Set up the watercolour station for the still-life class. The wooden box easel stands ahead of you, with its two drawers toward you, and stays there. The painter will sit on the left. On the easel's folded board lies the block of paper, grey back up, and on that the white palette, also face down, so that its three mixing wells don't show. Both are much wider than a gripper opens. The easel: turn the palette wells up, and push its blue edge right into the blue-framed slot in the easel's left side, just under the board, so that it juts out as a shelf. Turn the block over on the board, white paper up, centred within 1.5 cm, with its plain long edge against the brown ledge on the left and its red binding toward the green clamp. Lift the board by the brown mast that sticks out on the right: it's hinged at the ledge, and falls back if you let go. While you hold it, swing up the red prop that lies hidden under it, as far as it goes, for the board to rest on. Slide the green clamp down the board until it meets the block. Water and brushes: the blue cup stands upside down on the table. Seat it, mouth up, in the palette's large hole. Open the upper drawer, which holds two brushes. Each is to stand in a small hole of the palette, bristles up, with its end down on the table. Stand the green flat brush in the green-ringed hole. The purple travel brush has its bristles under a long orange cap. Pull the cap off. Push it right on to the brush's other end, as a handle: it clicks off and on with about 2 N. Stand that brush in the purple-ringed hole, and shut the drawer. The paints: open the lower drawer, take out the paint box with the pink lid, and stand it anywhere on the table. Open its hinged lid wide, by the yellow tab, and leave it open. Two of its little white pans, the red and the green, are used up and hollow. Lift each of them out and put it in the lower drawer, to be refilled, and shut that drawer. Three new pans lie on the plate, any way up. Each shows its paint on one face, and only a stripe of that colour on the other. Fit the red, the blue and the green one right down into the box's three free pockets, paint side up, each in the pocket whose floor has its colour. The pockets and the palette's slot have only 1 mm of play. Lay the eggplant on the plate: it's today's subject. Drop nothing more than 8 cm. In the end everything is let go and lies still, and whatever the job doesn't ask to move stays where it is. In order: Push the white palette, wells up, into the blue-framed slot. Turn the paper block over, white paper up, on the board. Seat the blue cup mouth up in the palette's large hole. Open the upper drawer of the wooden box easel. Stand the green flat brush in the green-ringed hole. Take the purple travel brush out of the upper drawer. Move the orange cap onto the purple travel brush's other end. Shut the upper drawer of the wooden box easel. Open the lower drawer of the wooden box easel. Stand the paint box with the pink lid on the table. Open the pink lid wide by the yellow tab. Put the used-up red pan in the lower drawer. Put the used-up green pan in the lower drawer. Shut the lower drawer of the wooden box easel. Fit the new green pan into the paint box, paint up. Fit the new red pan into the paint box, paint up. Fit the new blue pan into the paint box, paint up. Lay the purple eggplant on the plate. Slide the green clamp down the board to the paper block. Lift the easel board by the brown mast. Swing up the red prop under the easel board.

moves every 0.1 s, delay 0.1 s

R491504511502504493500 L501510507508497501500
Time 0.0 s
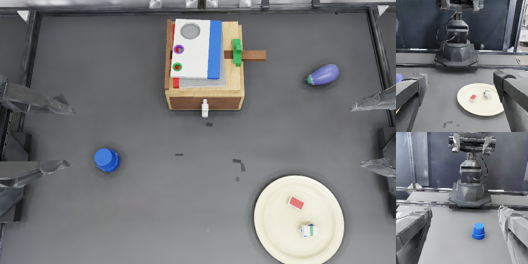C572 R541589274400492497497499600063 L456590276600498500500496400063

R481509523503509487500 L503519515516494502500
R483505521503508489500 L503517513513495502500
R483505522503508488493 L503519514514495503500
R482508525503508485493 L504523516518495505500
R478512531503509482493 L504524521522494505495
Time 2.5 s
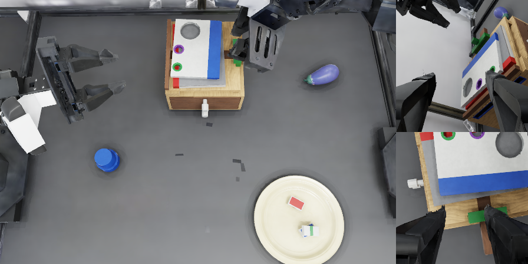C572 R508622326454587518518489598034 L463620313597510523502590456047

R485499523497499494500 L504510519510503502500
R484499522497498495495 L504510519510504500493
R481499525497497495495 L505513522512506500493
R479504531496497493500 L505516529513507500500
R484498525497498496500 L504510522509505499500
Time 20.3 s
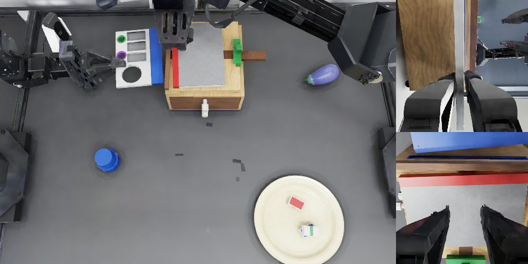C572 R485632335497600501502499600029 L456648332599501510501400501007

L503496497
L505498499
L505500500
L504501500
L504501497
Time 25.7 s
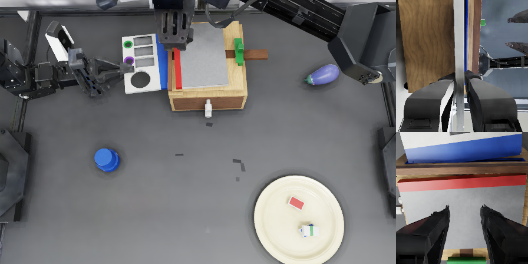C572 R485632335497600501502499600029 L461649329598504518504400502007

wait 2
L502499502501501499494
L503499505501502499494
L503499506501502499494
L504499506501503499494
L504499507501503499494
L504499506500503499494
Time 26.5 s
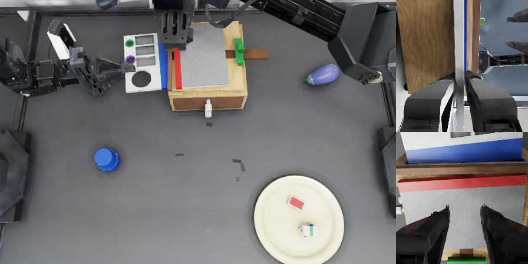C572 R485632335497600501502499600029 L461648329599504515504400501007

L504499506500503499494
L504500506500503499494
L504500506500503499494
L504499505499503499494
L505499506
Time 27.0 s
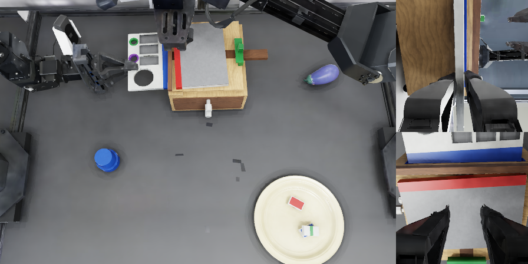C572 R485632335497600501502499600029 L463649330599503510503400501007

L505499506500502500494
L507499505
L508499502500502500494
L509498501
L506498501
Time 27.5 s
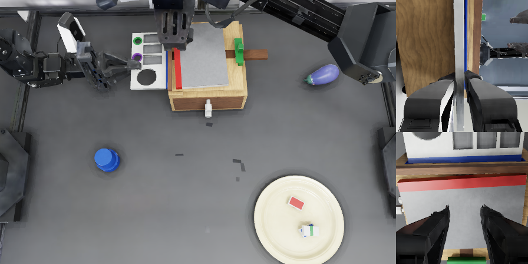C572 R485632335497600501502499600029 L465649330600504508503400501007

L505498501
L504498501
L503498502
L503498502
L503498502
L503498502
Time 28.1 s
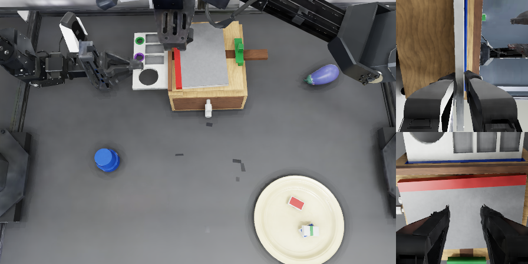C572 R485632335497600501502499600029 L466649331600504508504400501007

L501499501
hold
hold
L501498501500500499532
L500499501500500500532
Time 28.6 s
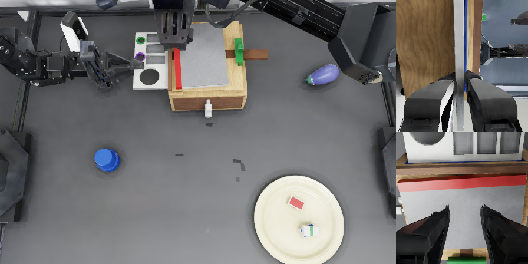C572 R485632335497600501502499600029 L466648331600503507503400501010

L500500501500500500524
L499501501500500500505
hold
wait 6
R502500503500492500500 L485499498
R505502506500484499500 L470498495
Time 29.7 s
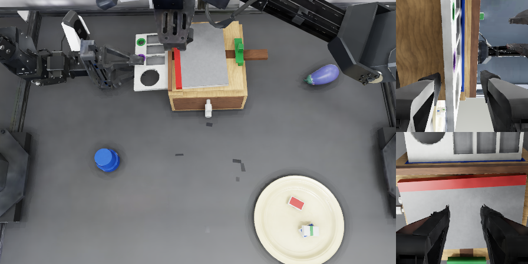C572 R485632335497600501499499600029 L466648330600503506503400501038

R505501507500487500500 L473498496
R505503509500486500500 L475492492501495500500
R505506513500483500500 L475488486502493500500
R507507515500480499500 L484480481505488499500
R507508515500479499500 L495475481508483499500
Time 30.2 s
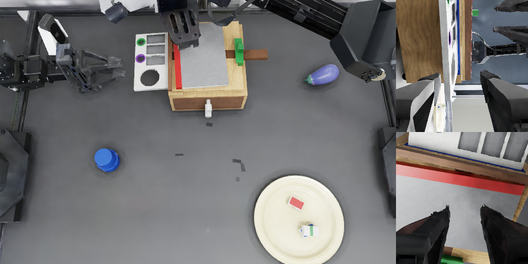C572 R487634336497600500474499597029 L455645329599502513502400499038

R507509515500479499500 L508475476511483499500
R507510515499479499500 L513477474512485500500
R506509515499479500500 L518484480512486500500
R507510515499478500500 L523489486513486500500
R507511515500478499500 L525495486513486501500
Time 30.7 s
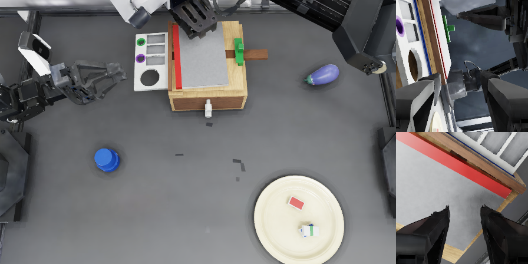C572 R489635342496600500442498581029 L460635321593496536502402482038

R507510515500479499500 L525498484513486501500
R507509514500479499500 L525499484512484501500
R507510515500479499500 L524499484512483500500
R507511515500479499500 L524501484510481499500
R507511515500479500500 L522502486509479498500
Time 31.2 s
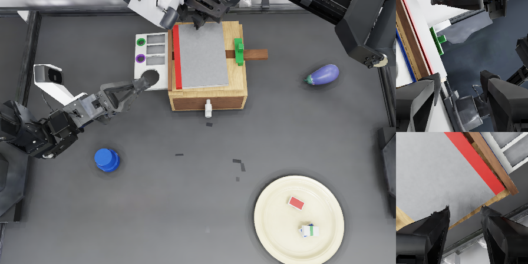C572 R491636348495600500415495553029 L473633314582486556510408463038

R507511514500478500500 L521503488506478497500
R507510515500478500500 L520505488504478496500
R507507515500479500500 L518506490501478495500
R507507515500479500500 L517508491499478494500
R507506514500479500500 L516509492497479493500
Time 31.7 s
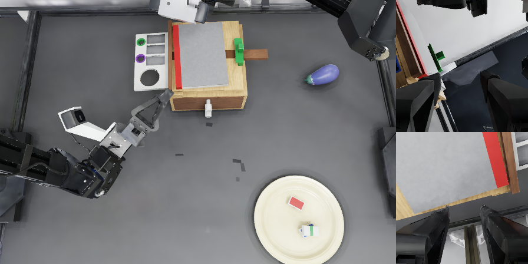C572 R493637353493600500402493520029 L482635309558477579516409462038

R507504515501479500500 L516509492495480493500
R505505511500487500500 L516510493494481492500
R503505507500495500500 L515510493492481492500
R502505504 L515510493491482491500
R501505502 L514510493490484492500
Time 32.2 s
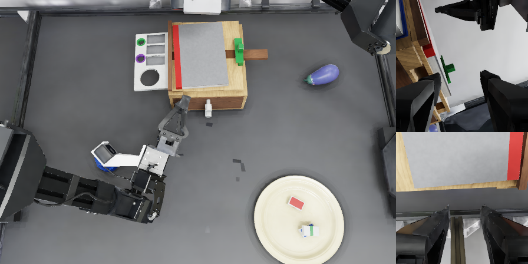C572 R494637356492600500400492501029 L488639308531480593514404474038

R502505502 L510507495493489494500
R502505502 L509505495494491495500
R502505501 L508505495494492495500
R502505502 L509505495494493495500
R501505501 L508504495494494496500
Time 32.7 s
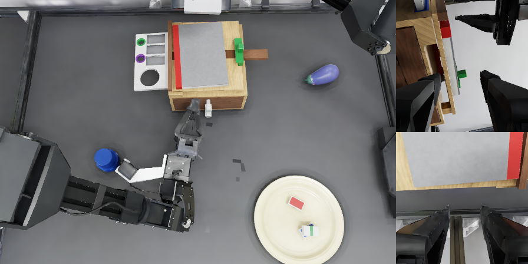C572 R494637356492600500400492501029 L493643307511489599508401488038

R501505501 L508503495493493496500
R501504501 L508502496492492495500
R500503500 L509501496491491494500
L506500497494494496500
L504499497498498498500
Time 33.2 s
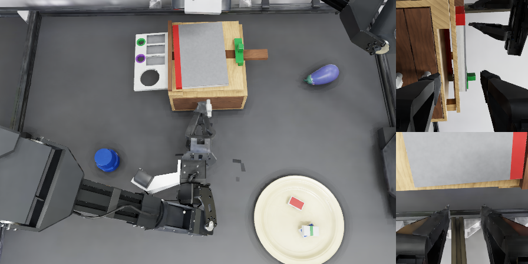C572 R495638357493600500400493501029 L495645305500499600502400499038

L502498499
L502497499
L502496499
L502496499
L502497499
L501497499
L501498499
L500498499
L500498499
L500498499
hold
R501503498500500499500 L499497505500500499493
R503508496 L498495510500500499493
R503508496 L497497510
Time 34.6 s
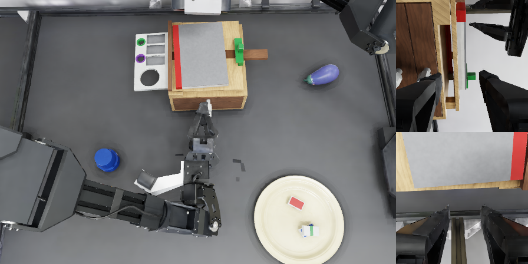C572 R495640357494600499400494501029 L496644305499500600501400500033

R500505496 L497498513
R498499497 L498500512
R497498498 L498500512
R498496498 L498500509
R498494498 L499500508500500498493
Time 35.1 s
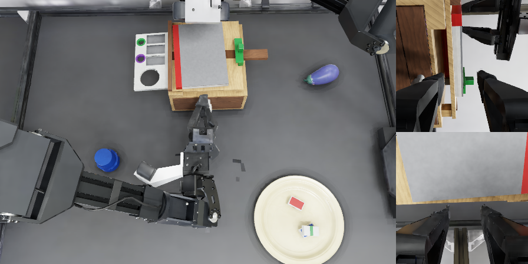C572 R495645356494600499400495502029 L496643309499500600501400500031

R499494498 L499501509500500498493
R499493498 L499501511
R499493498 L499501511
R499494498 L499501508
R499494497 L498501505
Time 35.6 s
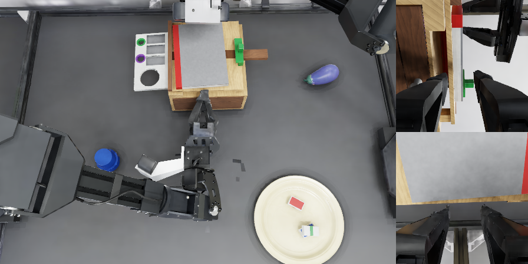C572 R495645356495600499400495502029 L497643312499500600500400500025

R499494497 L498501503
R498495497 L498501503
R498497498 L498501502
L498501502
L498501502
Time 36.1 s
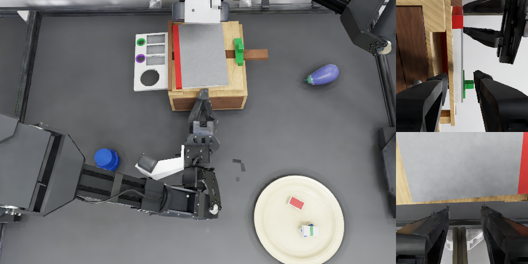C572 R495644356494600500400494501029 L496644312499499600499400499025

L499501502
hold
hold
hold
hold
hold
